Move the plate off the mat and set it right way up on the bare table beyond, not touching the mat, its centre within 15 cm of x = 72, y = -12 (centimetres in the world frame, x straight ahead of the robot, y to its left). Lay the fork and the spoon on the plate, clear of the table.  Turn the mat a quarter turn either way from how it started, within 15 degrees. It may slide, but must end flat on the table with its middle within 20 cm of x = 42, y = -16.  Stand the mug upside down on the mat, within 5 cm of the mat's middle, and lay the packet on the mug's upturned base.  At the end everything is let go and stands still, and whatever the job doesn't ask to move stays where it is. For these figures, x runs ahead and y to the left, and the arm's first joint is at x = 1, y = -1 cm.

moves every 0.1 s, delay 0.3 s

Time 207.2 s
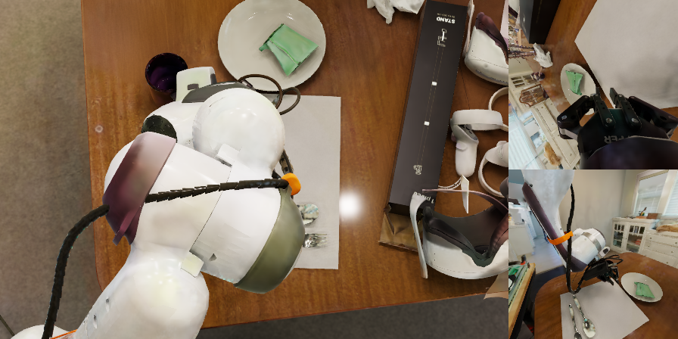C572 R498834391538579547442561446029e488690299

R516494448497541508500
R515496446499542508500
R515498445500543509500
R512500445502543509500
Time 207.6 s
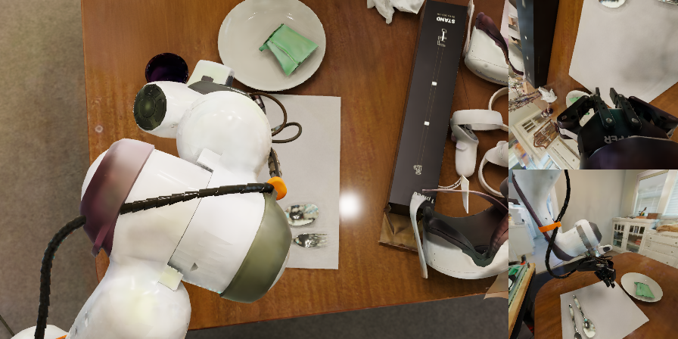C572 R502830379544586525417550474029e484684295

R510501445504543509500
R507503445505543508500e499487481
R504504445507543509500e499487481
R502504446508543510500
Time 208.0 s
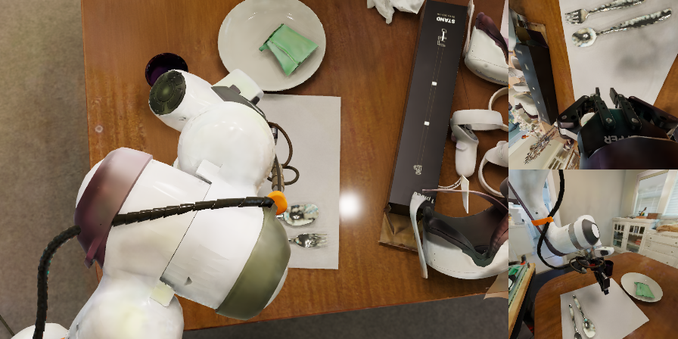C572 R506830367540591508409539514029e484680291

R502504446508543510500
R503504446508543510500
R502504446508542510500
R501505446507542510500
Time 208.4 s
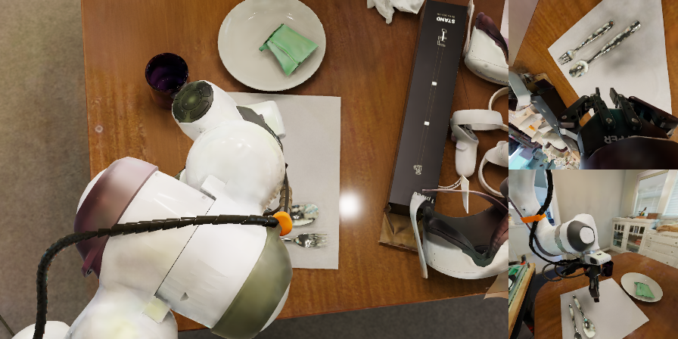C572 R509831356533594500419529551029e485678287

R499505445507542511500
R498505448507540511500
R497505450506538510500
R495505457505531508500
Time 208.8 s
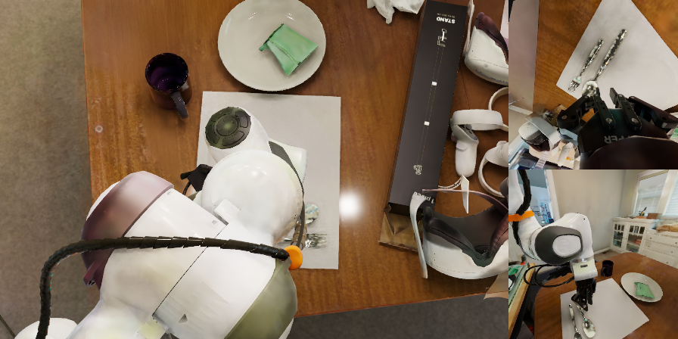C572 R511833343521598498447514583029e486676281

R493504464503525507500
R491503474501516505500
R490502482499509503500e496496497
R490502487498504501500e495497499
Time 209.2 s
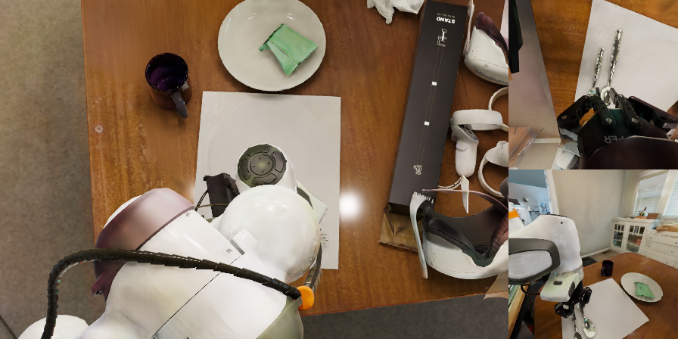C572 R514834331510600501485500599029e489674275

R490502489497501501500
R489502490497500501500
R490502490497500501500
R491502491497500501500
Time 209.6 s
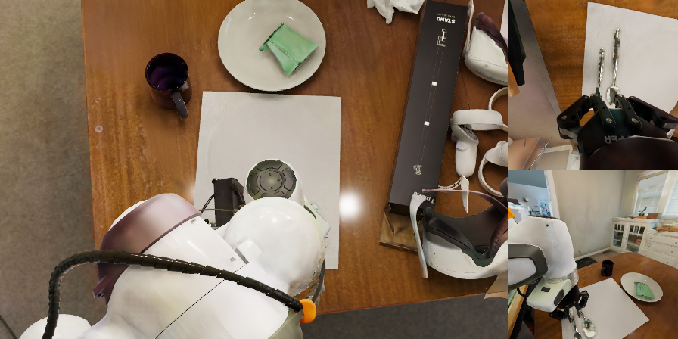C572 R514834328507600503496497600029e489674273

R494501493
R497500496
R500499497
R502499498
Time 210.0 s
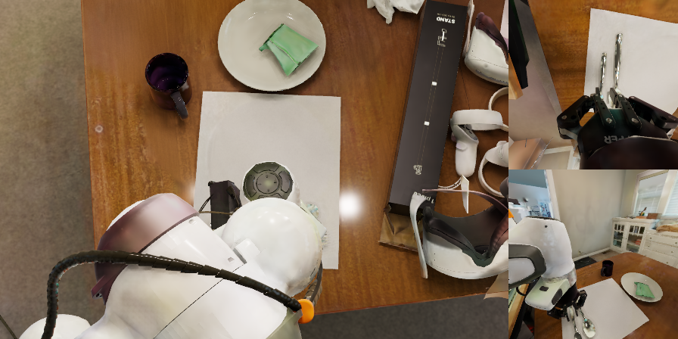C572 R512835326506600502496498600029e489673273

R503500498
R502500499
hold
hold
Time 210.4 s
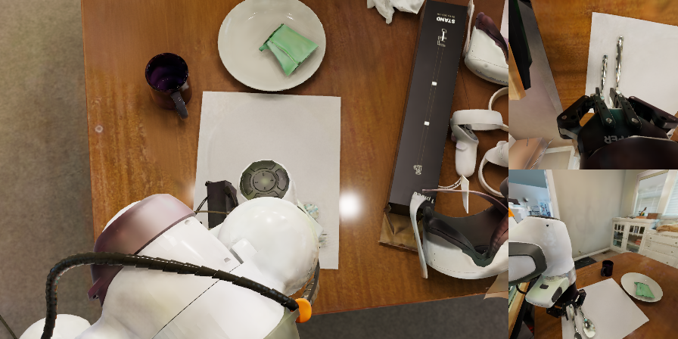C572 R511834325506600500496500600029e488673273

hold
hold
R501513501
R502524501
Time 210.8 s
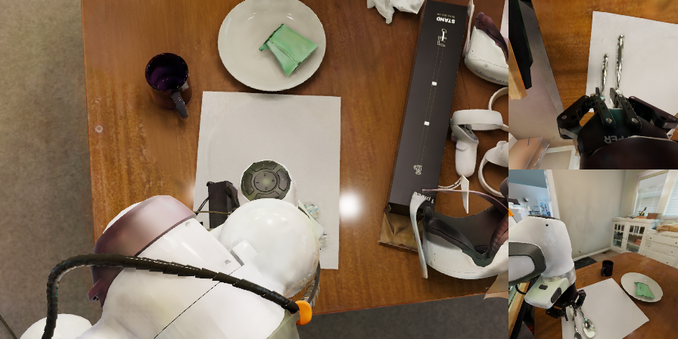C572 R511834325506600500496500600029e488673273

R503532502
R502536505
R502533509502499501500
R501529510503499501500
R501523509503499501500
R501518508503499501500
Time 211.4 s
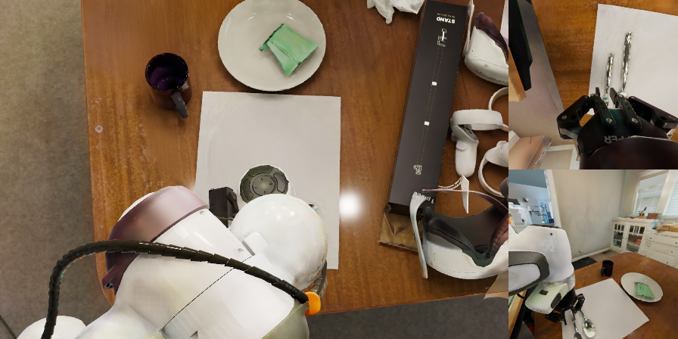C572 R512839323508600498496502600029e491676276

R500513507
R500510507
R499508507
R499508506
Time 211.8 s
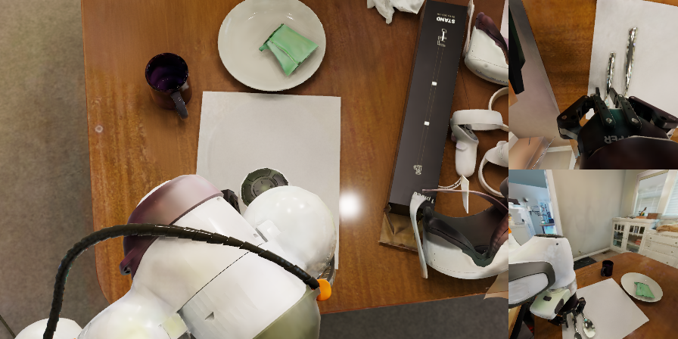C572 R512844324508600498496502600029e494680280

R499508506502499501471
R499508504502499501471
R499506503501499501474
R499504502500500501483
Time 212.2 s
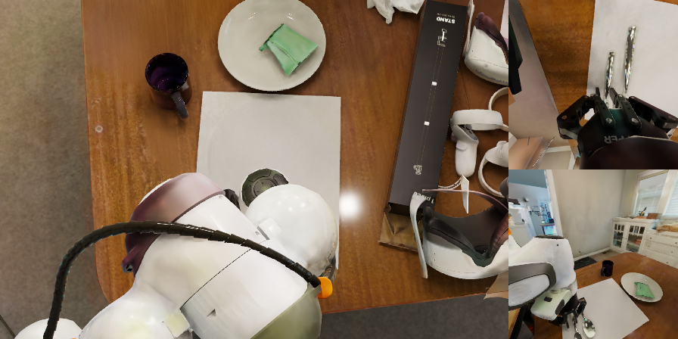C572 R512845324508600499496501600028e494681281

R500501501500500500492
R500501500500500500492
R500501500500500500492
hold
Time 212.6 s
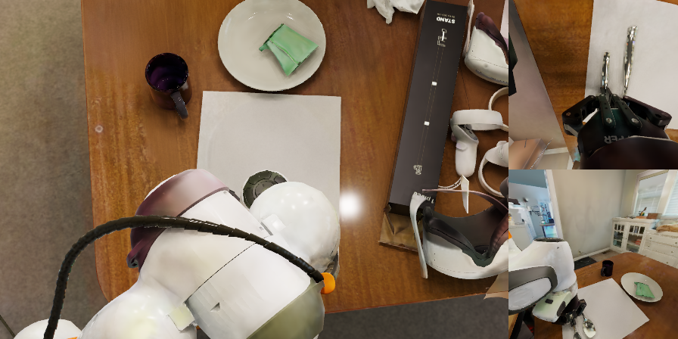C572 R512846325507600500495500600009e495682282

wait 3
R499492500
R499484500
R499471500
R500460498
R501456491
R501457484497499498492
R499467481496498498492
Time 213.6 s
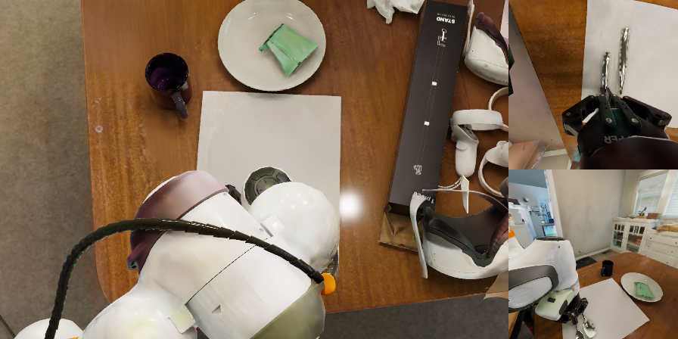C572 R512845328506600502496498600009e495681281

R498477480495498498492
R498485481495498498492
R498489482496499499492
R498490484496499499492
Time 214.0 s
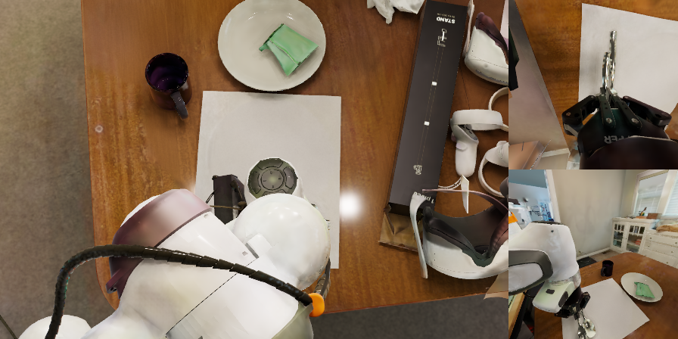C572 R513836330506600504496496600009e491676275

R499490485496499499492
R500490487497499498492
R501491491
R501494495
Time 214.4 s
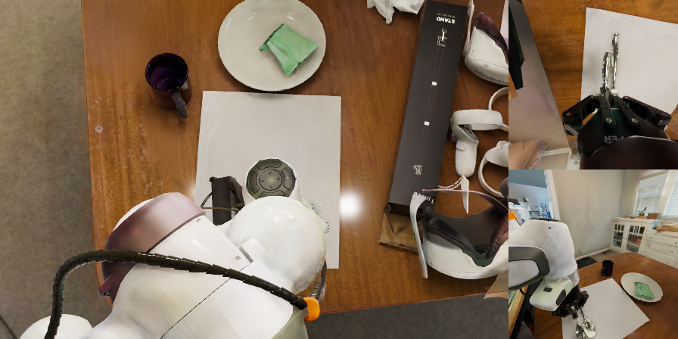C572 R512835328505600503496498600009e490674274

R501497499
hold
R500502502
R500503502
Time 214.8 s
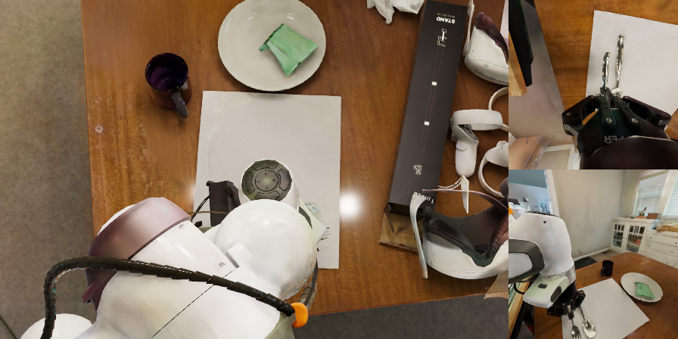C572 R512833325507600500495500600009e487672272

R500503502
R500503502
R500503502
R500503502
R500503502
R500503502
R501502502
R502501503
R502501503
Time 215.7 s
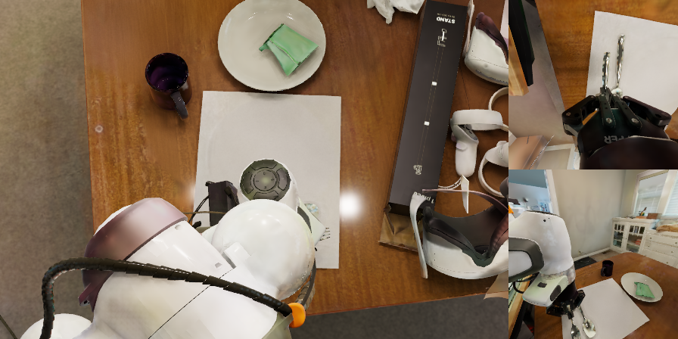C572 R512833325507600500495500600009e486672272

R502500502
hold
hold
hold
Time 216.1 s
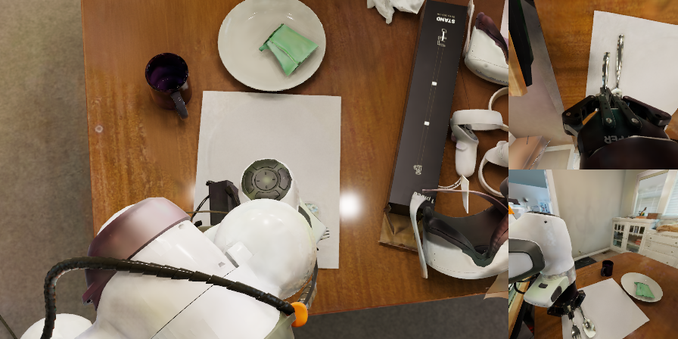C572 R512833325507600500495500600009e487672272

hold
R498499514499496501492
R495499529499492502492
R491498553498485503492
R489498570497481504492
R488499582497478505492
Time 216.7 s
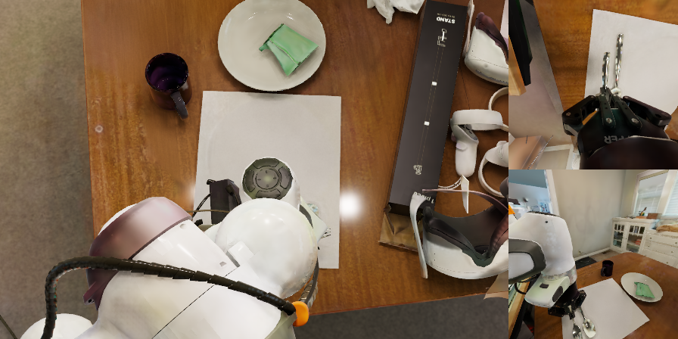C572 R512833327507600501493500600009e488673273

R487500588497476506492
R486502591496475506492e522535536
R485503592496475507492e520540541
R484503593496475507492
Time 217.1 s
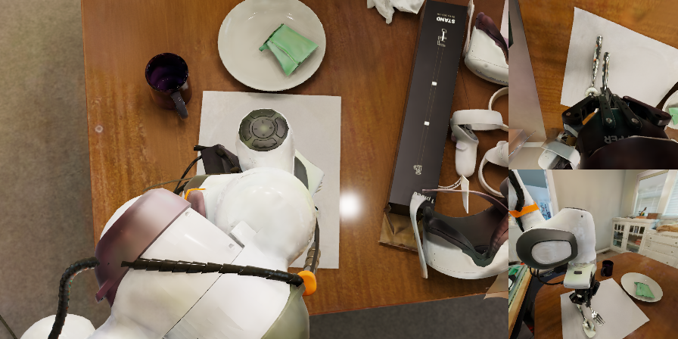C572 R510831343505600500477501597009e489675276

R484503594496474507492
R485503594496474507492
R486503594495475507492
R486504593495475508492
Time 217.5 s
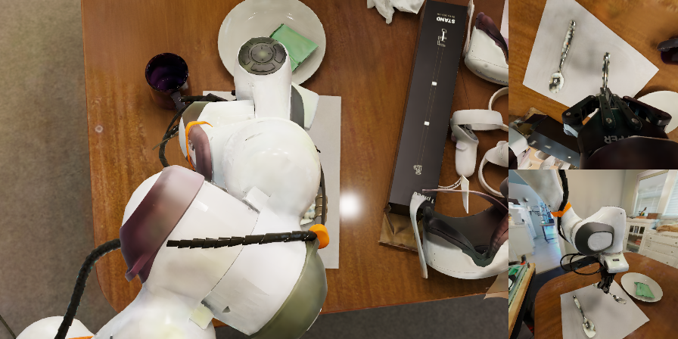C572 R506830373502600498450502587009e494686288

R485504594496476508492
R486507584496479508492e480573556
R487510575496482508492e473574553
R492521553497487506492
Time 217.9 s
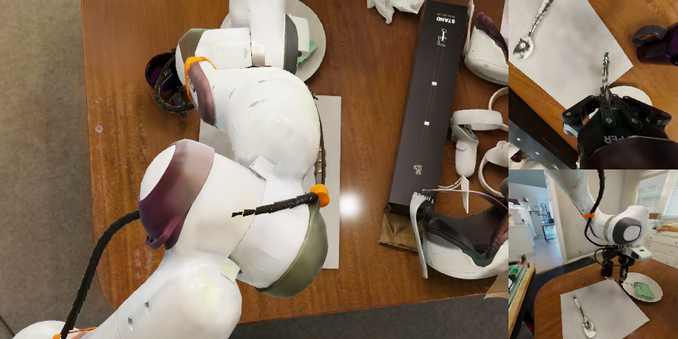C572 R502828399500600495429503570009e496700301

R495531537498491504492
R499535521498495503492
R501533511498498503492
R502525506
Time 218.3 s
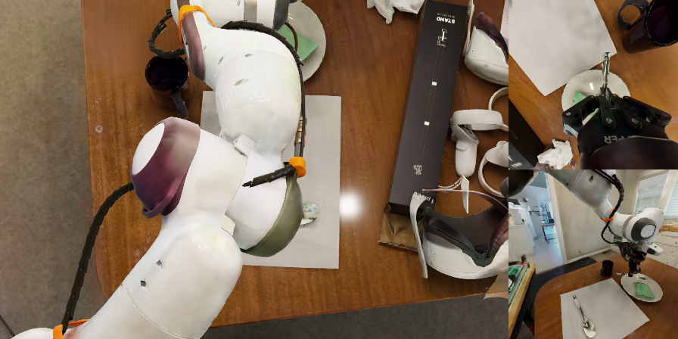C572 R498831419496600492417502556009e491717314

R501517505
R500509504
R499504504
R499502503
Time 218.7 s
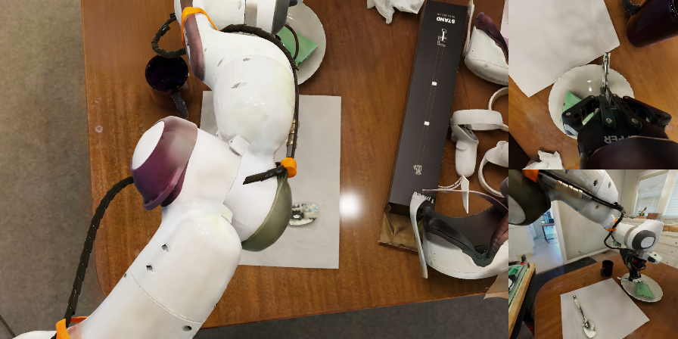C572 R498841422494599491416500554009e488728318

R498503502
R499502502499499500515
R498502501499499500515
R498502501499499500514
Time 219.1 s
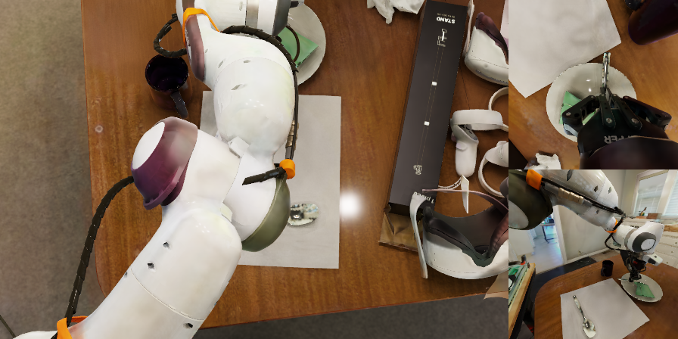C572 R499843423494599491416500555009e488730318

R498501501499499501505
hold
R500497500
R501497500
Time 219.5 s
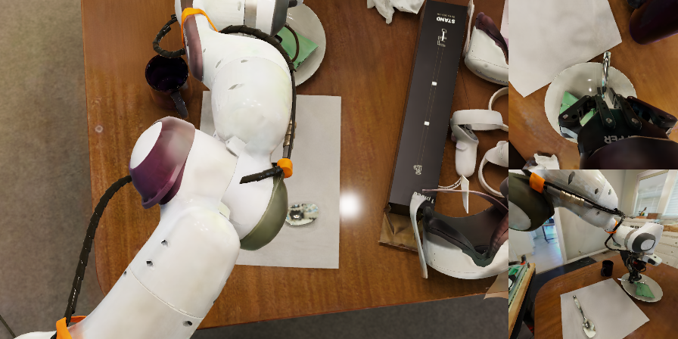C572 R498843423495599490416501554024e487731319

hold
hold
hold
hold
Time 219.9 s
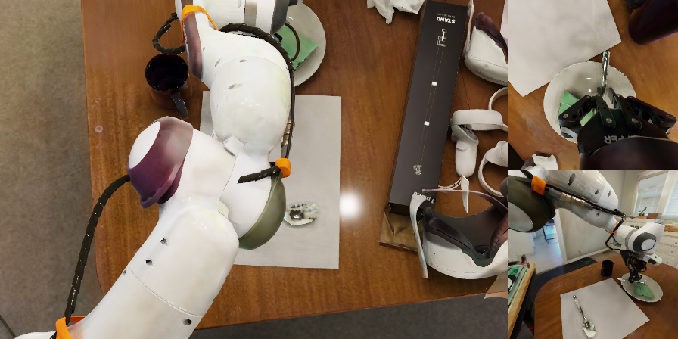C572 R498843423494599490415500553022e487732319

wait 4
R500488499
R500475500
R501462496500501500500
R501451491501502500500
R501458470501507499506
R501469448501512499506
R502483422502518498505
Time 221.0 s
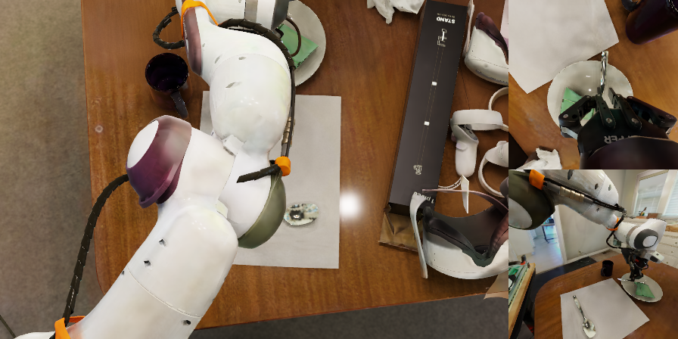C572 R499838424494599491416500554022e487728318

R501492404503522497500e517407441
R499497389503526496500e505406438
R493501376501527495500
R487507367500529495500
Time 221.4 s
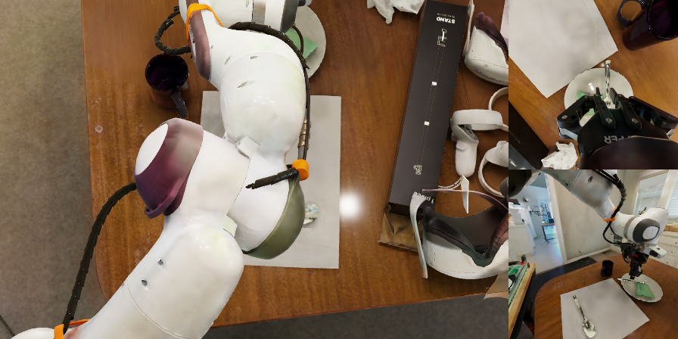C572 R502830416494600494422499563029e492714311

R482509365500530495500
R485507371501532494500
R491500380502532492500
R494496391503531492500e458449468
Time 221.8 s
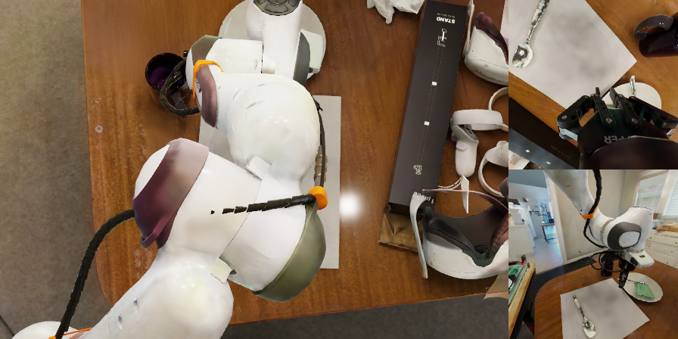C572 R506830393496600498439499580029e495696298

R493494399504529492500
R491492419504524493500
R488491437504519494500
R486490463504512496500
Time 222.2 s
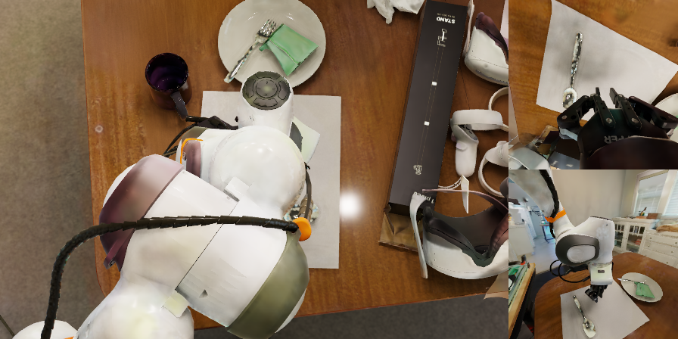C572 R506836358500600498468502595029e489682288

R485491482503506498500
R486492494503502499500
R487493498503501500500
R488495499
